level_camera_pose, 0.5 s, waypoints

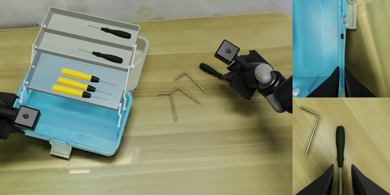R 210 834 413, -39 81 44, 54 -18 82, 24. L -291 808 256, 32 94 -9, -25 -1 -97, 7. Camera 879, 0 92 38, 100 0 0
R552709353461581544554482582024 L427702314532594491475499403007

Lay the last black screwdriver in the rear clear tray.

R548715356461581543554482582024 L427702314532594491475499403000
